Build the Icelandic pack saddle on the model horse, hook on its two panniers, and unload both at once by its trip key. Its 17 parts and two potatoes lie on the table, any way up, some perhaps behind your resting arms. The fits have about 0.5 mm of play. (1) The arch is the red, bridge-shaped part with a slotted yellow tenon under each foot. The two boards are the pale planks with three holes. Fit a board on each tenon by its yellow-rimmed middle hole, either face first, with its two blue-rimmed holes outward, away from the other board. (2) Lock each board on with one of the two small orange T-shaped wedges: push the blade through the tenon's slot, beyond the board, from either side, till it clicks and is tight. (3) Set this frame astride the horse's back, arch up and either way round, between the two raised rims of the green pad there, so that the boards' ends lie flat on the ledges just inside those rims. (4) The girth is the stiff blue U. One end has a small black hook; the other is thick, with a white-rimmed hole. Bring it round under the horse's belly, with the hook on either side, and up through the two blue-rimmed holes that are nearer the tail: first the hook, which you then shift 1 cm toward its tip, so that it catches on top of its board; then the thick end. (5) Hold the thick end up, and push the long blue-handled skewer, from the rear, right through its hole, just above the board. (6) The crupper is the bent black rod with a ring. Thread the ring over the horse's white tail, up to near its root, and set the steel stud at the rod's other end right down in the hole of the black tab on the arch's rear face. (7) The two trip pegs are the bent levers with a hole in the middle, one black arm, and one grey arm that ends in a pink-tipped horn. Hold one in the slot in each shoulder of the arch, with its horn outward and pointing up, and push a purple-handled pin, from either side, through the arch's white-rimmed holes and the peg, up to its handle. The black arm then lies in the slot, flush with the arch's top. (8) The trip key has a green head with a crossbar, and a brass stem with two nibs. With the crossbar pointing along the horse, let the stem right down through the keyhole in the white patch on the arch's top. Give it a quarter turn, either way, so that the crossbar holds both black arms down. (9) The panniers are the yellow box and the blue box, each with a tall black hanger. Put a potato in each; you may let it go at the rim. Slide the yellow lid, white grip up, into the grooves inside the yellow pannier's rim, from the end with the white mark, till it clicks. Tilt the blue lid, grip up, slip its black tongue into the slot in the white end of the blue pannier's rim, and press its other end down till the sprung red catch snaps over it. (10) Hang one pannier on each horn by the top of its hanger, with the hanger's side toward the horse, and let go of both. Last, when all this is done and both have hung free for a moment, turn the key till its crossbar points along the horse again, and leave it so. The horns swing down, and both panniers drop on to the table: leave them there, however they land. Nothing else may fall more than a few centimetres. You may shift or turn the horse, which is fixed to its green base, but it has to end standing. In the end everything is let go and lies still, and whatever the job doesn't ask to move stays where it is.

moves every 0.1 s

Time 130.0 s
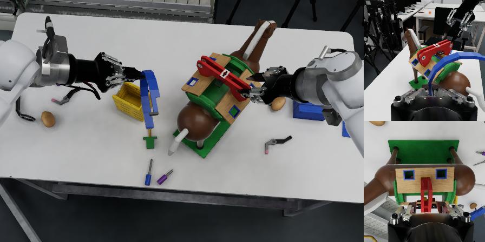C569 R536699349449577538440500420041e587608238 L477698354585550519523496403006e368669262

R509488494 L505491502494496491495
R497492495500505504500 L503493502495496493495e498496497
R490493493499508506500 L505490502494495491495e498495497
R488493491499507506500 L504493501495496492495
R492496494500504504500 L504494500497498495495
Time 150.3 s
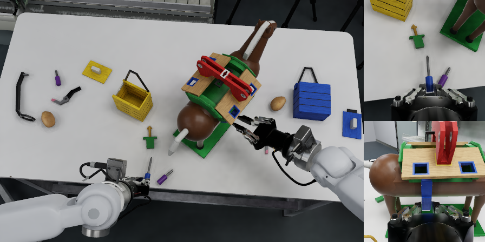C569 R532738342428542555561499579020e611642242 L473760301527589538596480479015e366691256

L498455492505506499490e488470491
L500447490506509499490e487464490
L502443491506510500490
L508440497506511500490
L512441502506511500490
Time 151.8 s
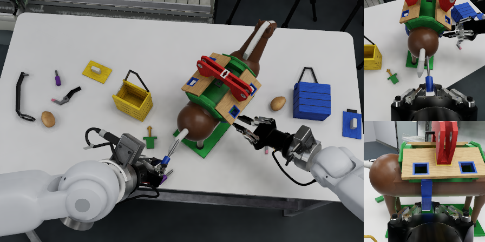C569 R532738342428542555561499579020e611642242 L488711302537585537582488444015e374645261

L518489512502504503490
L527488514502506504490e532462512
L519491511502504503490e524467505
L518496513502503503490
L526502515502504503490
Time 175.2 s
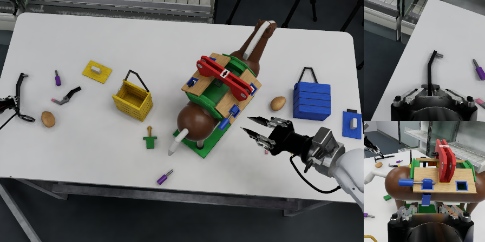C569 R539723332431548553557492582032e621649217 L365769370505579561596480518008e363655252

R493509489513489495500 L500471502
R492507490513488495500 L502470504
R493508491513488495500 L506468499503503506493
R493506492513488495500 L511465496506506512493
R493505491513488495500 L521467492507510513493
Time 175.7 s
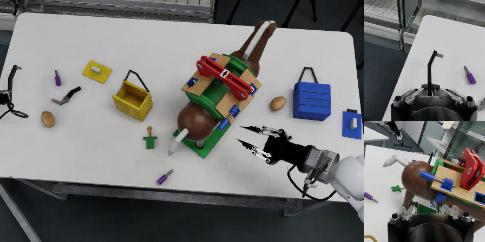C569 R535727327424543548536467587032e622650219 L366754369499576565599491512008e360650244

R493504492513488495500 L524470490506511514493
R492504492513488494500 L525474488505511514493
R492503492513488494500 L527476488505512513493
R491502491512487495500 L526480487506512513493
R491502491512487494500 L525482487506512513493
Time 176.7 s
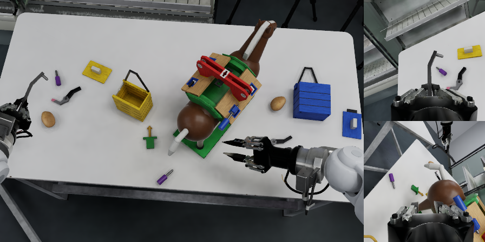C569 R525730317416546528483428567032e621651225 L387737355496558581587542475008e353649224

R487497490511486493500 L527493485507512511493
R486496492512487493500e499502504 L528494484507512510493
R485496491512487493500e500503503 L527493485507513511493
R485495490512488493500 L527494485508513511493
R484494491512487493500 L527494485508513510493
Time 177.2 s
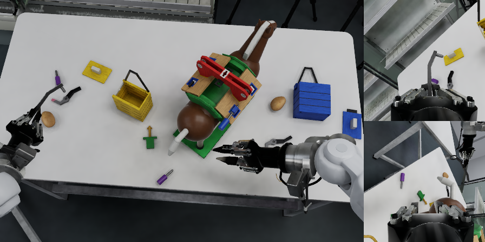C569 R519729313418554519458421544032e620650227 L399734347504546589569563464008e352652218

R483492491512487493500 L528497484508512510493
R483492492512487492500 L528495485509512510493
R483492492513488492500 L529497484508513510493
R483492492513487493500 L527497484508513511493
R482491492513487493500 L527497485509513510493
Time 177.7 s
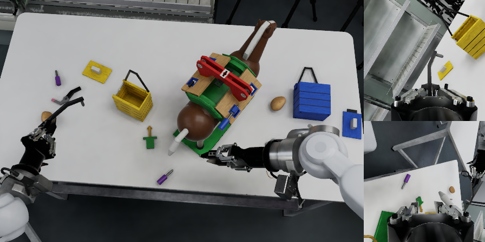C569 R512727309423563513439422514032e617647231 L412730340517532593547581464008e352649219

R482491493513488492500 L528499485509513510493
R481490493513488493500 L527499486509512510493e505491517
R481491493513487493500 L528498486509512509493e506492519
R481490495513487493500 L530497487509513510493
R481489496513488493500 L528497488510512509493
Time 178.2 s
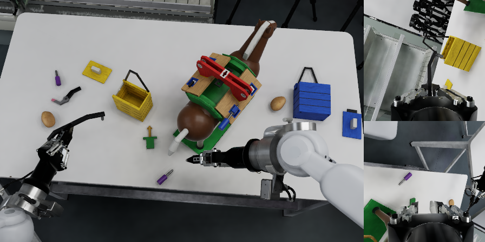C569 R503723307431571513428433483032e614641236 L425728333534519592524593472008e354647226

R481490496514488493500e486478509 L527495490511512509493
R480490496514487493500e484476510 L525495491511511509493
R481491496513487493500 L526493493512511509493
R481490498513487494500 L527492493513511509493
R480490499513487494500 L526491496513510508493e501510514
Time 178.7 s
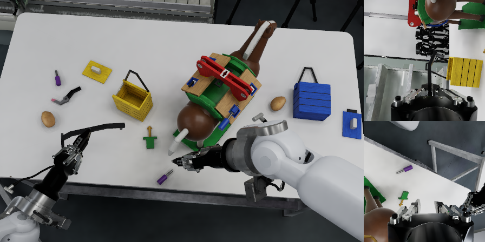C569 R495719307438577516427451452032e607632241 L439724329550505587504600492008e355650234

R480490500513487494500e479476510 L526490497513510508493e502509515
R480490501512486494500e476473509 L524487499515509507493
R482492502512486493500 L525486501516508506493
R482491505512487494500 L522488503516507503493
R480490505512486494500 L519488503517506501493
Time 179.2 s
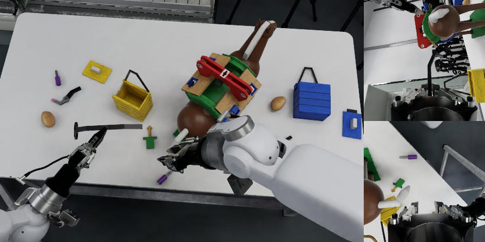C569 R485715309443580518438473426032e596622247 L451716328562485577497598521008e358655244

R480490506512486494500e471475507 L510495502510503501493
R480491506511486494500e468472505 L504501501
R483492509512486493500
R483493511511486493500 L502499500e496505494
R481492510510486493500e467480505 L502498500e495506493
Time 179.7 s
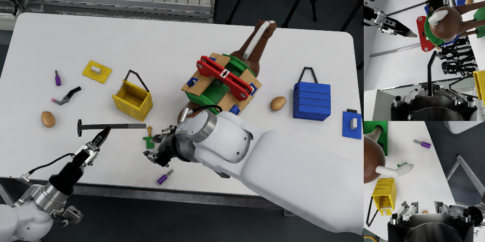C569 R476711313449583521458497409032e582613251 L453715329563482575496596527008e359658247

R481493511510486492500e463478503
R483493514511486491500
R482493515510486492500
R482493513508487493500
R485495511507489493500e470488501
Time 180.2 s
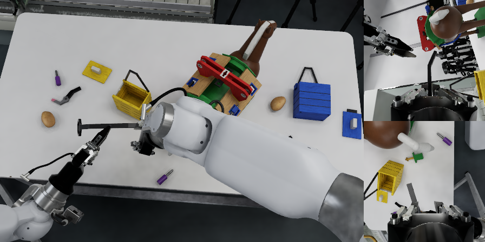C569 R467709319457587523483517403032e567606254 L453715329563481575496596527008e359659246

R488496509506492494500e474490499
R495496506504496497500 Le496506494
R495497505502496498500 Le496506494
R494497504502495497500
R493498505503496497500
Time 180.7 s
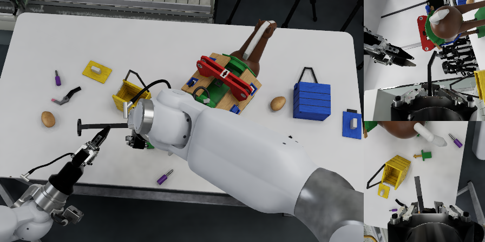C569 R464708323461589524493524403032e559603255 L453715329563481575497596527008e358660244

R493498505503496497500
R493498504503495497500
R493497504503495497500
R496498502502497498500
R497498501e503504504
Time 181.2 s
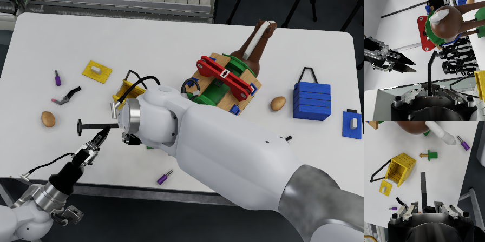C569 R462707325464590526501528404032e554603255 L453715329563481575497596527008e358660244

R499499500e506505504
hold
hold
hold
R496507502
R493513505500498500500
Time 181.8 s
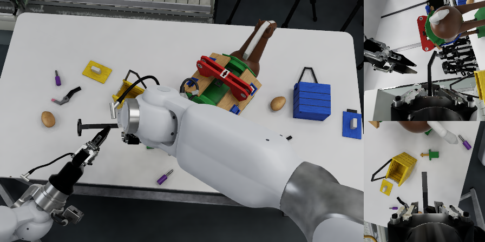C569 R461709325464589526502529404032e555604257 L453715329563481575497596527008e358660244

R493516505
R497509504
R498507503e502509510
R498507503e503510511
R497508502499499500500
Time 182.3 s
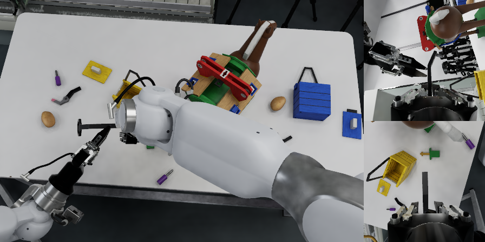C569 R459714327464590525503528404032e554608262 L453715329563481575497596527008e358660244

R497506502
R497505501
R497506501
R497507502e501509508
R498506502e503509508
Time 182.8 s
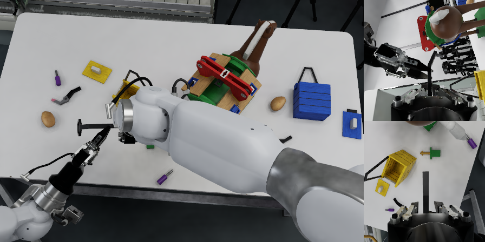C569 R458717328464590525504528404032e553610264 L453715329563481575497596527008e358660244

R499502501500500500467
R500499501500500500467
R500499501500500500479
R500500500500500500489
R500500500500500500489
R500500500500500500489
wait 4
L500501500500500500521
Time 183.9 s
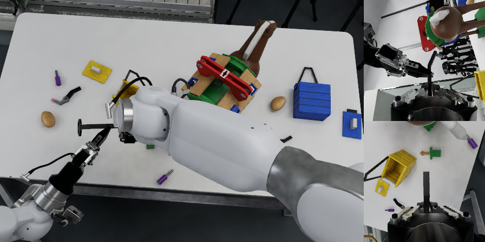C569 R458717328464590525504528404012e554611265 L453715329563481575497596527009e358660244

L500501500500500500521
L500500500500500500517
L500499501500500500505
hold
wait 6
L493503491
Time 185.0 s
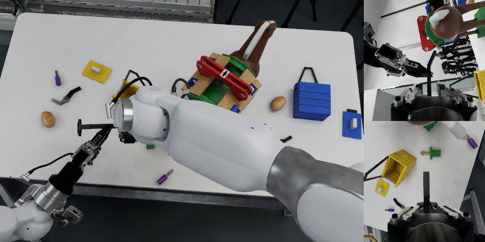C569 R458717328464590525504528404012e553611265 L452715328563481575497596527027e357660243

L486505482
L482507478
L484505478
R497499514501498497490 L490503487
R494498529501495493490 L497501495
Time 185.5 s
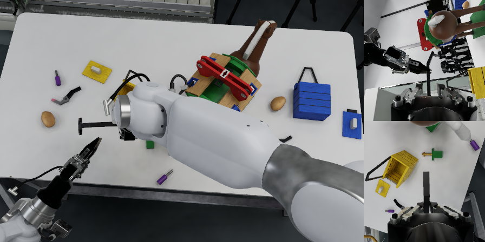C569 R457717331466591524508528404012e551612266 L445718321563482576496596526027e354661235

R493498527501496494490 L501499498
R498497526503495492490e480508509 Le498504495
R501498526504492488490e475510510 Le498505494
R500498520503492488490
R502498513503492489490
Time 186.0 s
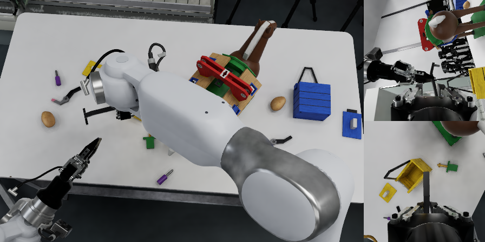C569 R458717342482595524525528408012e538615270 L446717320563481575497596527027e353661233

R507499508503492489490e496511509
R506500502502493490490
R507500497502492490490
R509500495503491489490
R512502490503490487490
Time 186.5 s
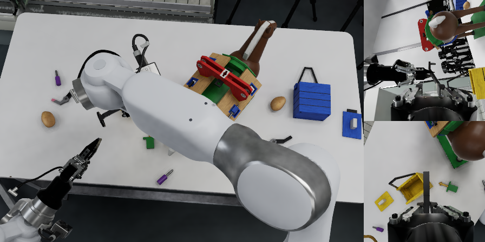C569 R464716343498596528545526414012e537618273 L446718320563481575497596527027e353662233

R514503485502490486490
R517503481502489485490
R518502479503489485490
R522501475503489485490
R524500473503489485490
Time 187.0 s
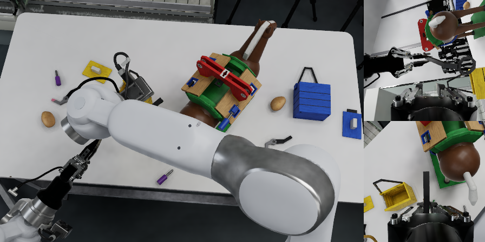C569 R474717334518592534565515425012e537616272 L446718320563481575497596527027e353662233

R516500483502493490490 Le498504496
R516499482501494492490 Le498504495
R523496478502493490490
R524496477502492489490e498478479
R523495479501494491490e499478478
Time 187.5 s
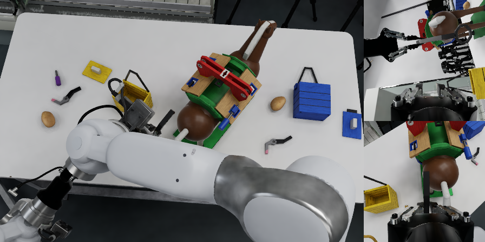C569 R484715324529587540575505434012e537609265 L446718320563481575497596526027e353662232

R522494482501495493490
R519494484501496495490
R516495487501497496490
R512496490501498496490e499488486
R507498494e496491489
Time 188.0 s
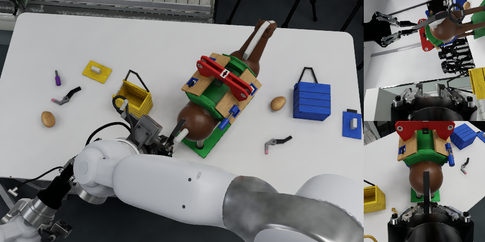C569 R491713317533584542579500438012e539603258 L446718320563481575497596527027e353662232

R504496500
R504494503
R504493504
R504493504
R504493504
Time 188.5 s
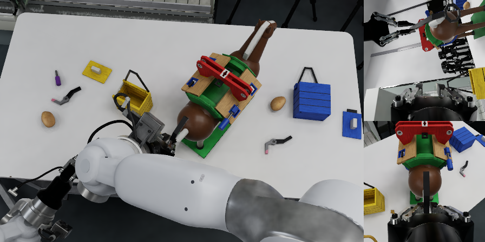C569 R493710318534584542579499439012e539602257 L446718320563481575497596527027e353663232

R504493504
R503494504
R502496502
R501498501
hold
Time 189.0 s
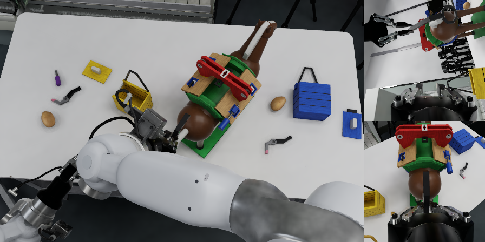C569 R494709319534584543579500438012e540601256 L446718320563481575497596527027e353663232

hold
R504494503
R506489507501499499490
R507487509
R506488508
R507489510500501501490
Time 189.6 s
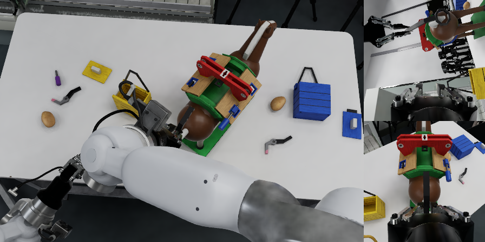C569 R497704322534584543579499439012e543600254 L446718320563481575497596527027e353663232

R507489511499501502490
R508490510497500502490e507497494
R507491510497500502490e506497494
R507493512497501503490
R507496511495501505490
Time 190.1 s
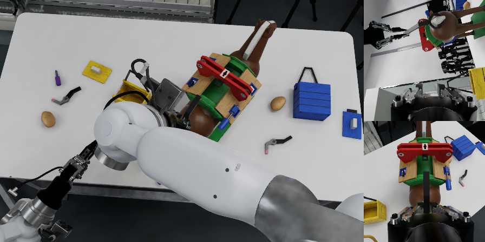C569 R500700327530587539579499439012e547600253 L446718320563481575497596527027e353663232

R508498511494501505490
R508498511494500505490
R507500510493500505490
R508502510492501505490e508506506
R507503511492501506490e506506506
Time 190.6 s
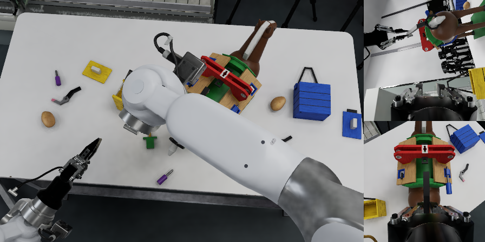C569 R504700332522594527580499440012e554603256 L446718320563481575497596527027e353663232

R508502513493501506490
R508503512494501506490
R507504511494501505490
R507504510493500505490
R507504510494500504490
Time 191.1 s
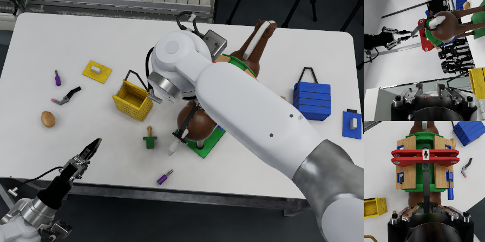C569 R508701337513598516580500440012e559608260 L446718320563481575497596527027e353663232

R505502508497501503490e499502503
R503502505497501502490e496500501
R503501506497500502490
R504503507497500503490
R503503504
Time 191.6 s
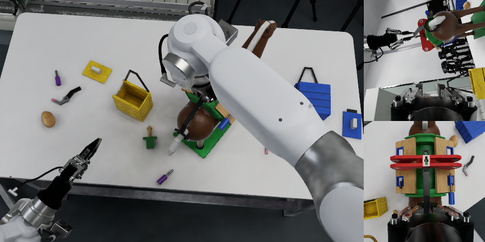C569 R511702340508599511579500439012e559610263 L446718320563481575497596527027e353663232

R503502503497500502490
R502503503496500502490e495502503
R502503505497501502490e495501503
R501501504
hold
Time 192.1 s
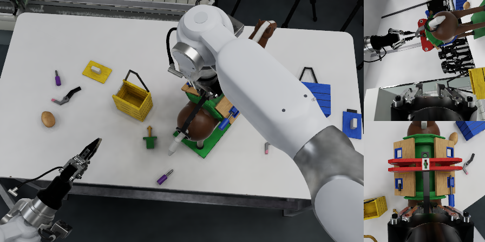C569 R512703342506600507579500439012e559611264 L446718320563481575497596527027e353663232

hold
hold
R500503500499499502490
R500505500497499503490
R500506500497500503490
R499506500497500502490
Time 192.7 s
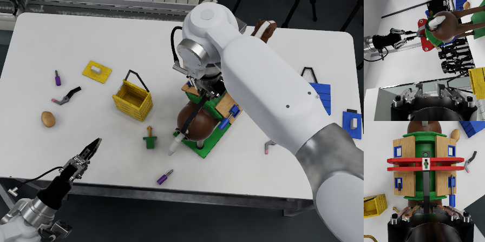C569 R512705342503600504580500440012e560613265 L446718320563481575497596527027e353663232

R499506500497500502490e496501502
R500508500e496501502
R501506501499500501490
R500506500
R500504500
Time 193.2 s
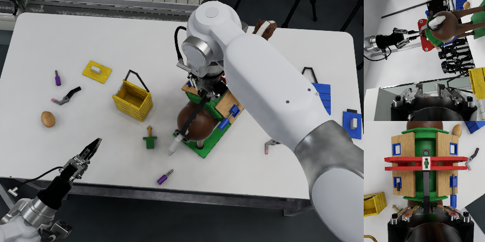C569 R512707342500600501580500440012e559614266 L446718320563481575497596527027e353663232

hold
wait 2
R500501500499500500517
R500501500499500500517
R500500500500500500514
hold
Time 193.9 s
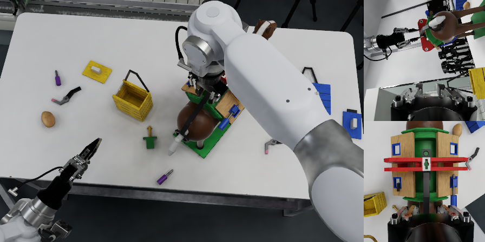C569 R512708342500600500580500440027e559614267 L446718320563481575497596527027e353663232

hold
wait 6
R500489500
R500479500
R498472502
R498472501
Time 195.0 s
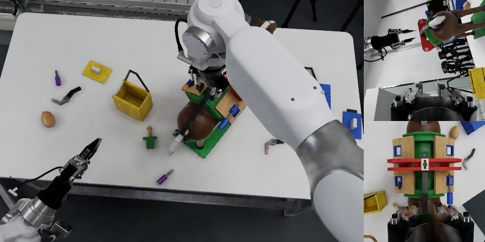C569 R512700342500600500580500440027e559612265 L446718320563481575497596527027e353663232

R513482499500503502500
R528491497500507503500
R533498495500508503500e518490483
R530500493500507503500e515489482
R534501492500508502500
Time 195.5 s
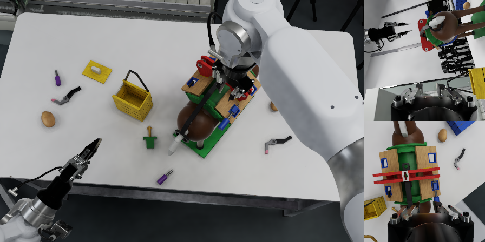C569 R525695339496600501572504431027e566609258 L446718320563481575497596527027e353663232

R537502493499509503500
R523502495499506502500
R522506494499506502500e507494488
R528509492499508503500e509493485
R537510491499510502500
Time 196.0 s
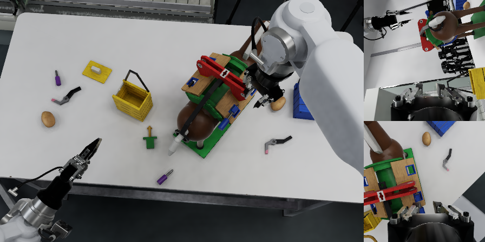C569 R540698336491600501561506421027e574607251 L446718320563481575497596527027e353663232

R523507494499507502500
R515516495499505501500
R516526495499506501500e502500498
R521533492497507500500e502501499
R514520494498504500500
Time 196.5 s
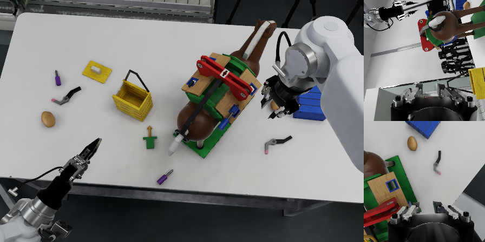C569 R550707333489599500552506415027e578608249 L446718320563481575497596527027e353663232

R508522497499502499500
R509531500
R510539497497501498500
R507526497e496505510
R508524500e496505509
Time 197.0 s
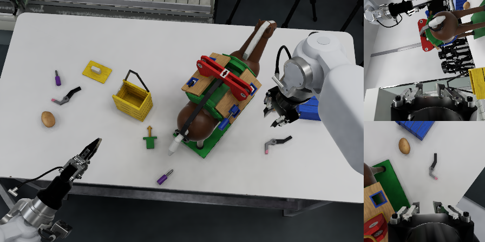C569 R554720333491600498551503414027e578611253 L446718320563481575497596527027e353663232

R512529502500500498500
R516537500499500497500
R509525499
R511523500499500499500
R516527503500499498500
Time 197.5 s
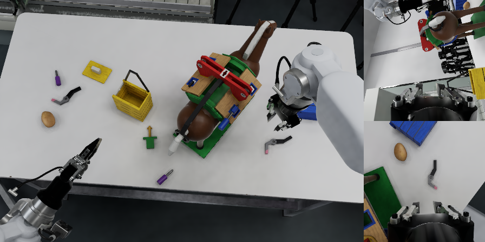C569 R560733334495600498551501414027e578615257 L446718320563481575497596527027e353663232

R521534502
R513522501
R515521501500501499500
R519525504501500498500
R523530501
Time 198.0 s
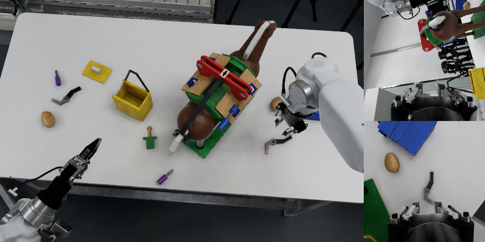C569 R569746335497600499552500414027e580621261 L446718320563481575497596527027e353663232

R515520501
R513515502500500499500
R513515503
R513515501500501499500e509512503
R511512501e509510501
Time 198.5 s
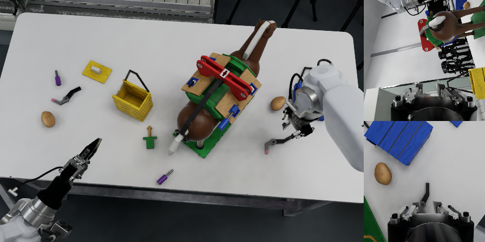C569 R576754336499600499551499414027e583626264 L446718320563481575497596527027e353663232

R506509501
R505508501501500500500
R505507501
R506508499
R506508500
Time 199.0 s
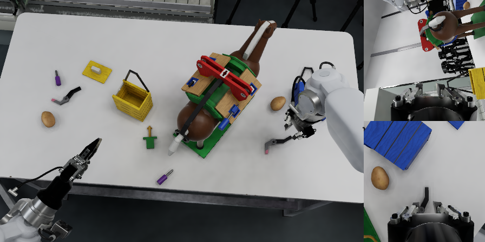C569 R578757337499600500551500414027e584628264 L446718320563481575497596527027e353663232

R506507501500500499500
R504505500
R502503500e504504499
Re504503499
hold
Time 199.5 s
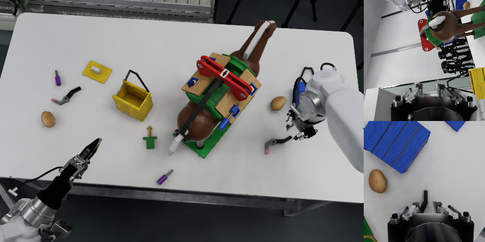C569 R579759337500600500551500414027e585630265 L446718320563481575497596527027e353663232

hold
hold
R500510499500499500500
R499516499
R499518498499498500500
R500510500
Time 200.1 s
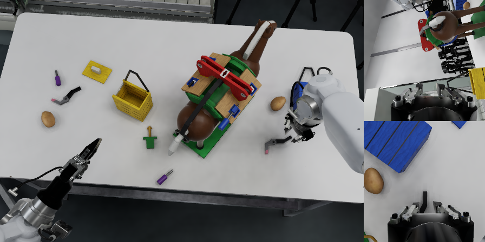C569 R579764336500600499553499415027e585632266 L446718320563481575497596527027e353663232

R499507501
R499507501
R499509500
R500508500
R500506501
